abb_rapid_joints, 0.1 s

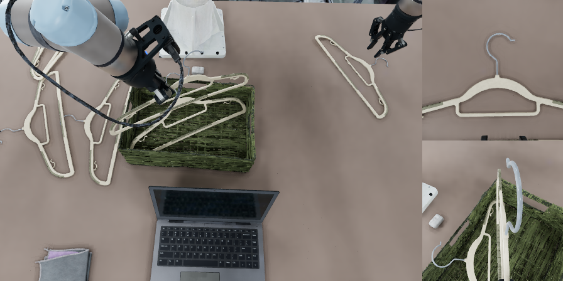R joints 47 -48 98 -86 143 -50, 468 -67 275, -21 40 -89, 90 44 -1, 6. L joints -28 -48 -117 -149 -109 -182, 191 636 118, 0 0 -100, 93 37 0, 37. Camera 855 -11 824, -42 7 -91, 5 100 5
T_ROB_R: MoveAbsJ [47.2,-48.3,98.0,-85.9,143.4,-49.6], vmax, fine, tool0;
T_ROB_R: g_MoveTo 5.6;
T_ROB_L: MoveAbsJ [-27.9,-47.8,-116.8,-148.6,-108.6,-181.6], vmax, fine, tool0;
T_ROB_L: g_MoveTo 36.9;

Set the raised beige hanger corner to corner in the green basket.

T_ROB_R: MoveAbsJ [46.8,-48.6,97.5,-84.7,142.9,-49.1], vmax, fine, tool0;
T_ROB_R: g_MoveTo 0.2;
T_ROB_L: MoveAbsJ [-27.4,-47.7,-116.3,-149.2,-108.2,-181.9], vmax, fine, tool0;
T_ROB_L: g_MoveTo 36.3;
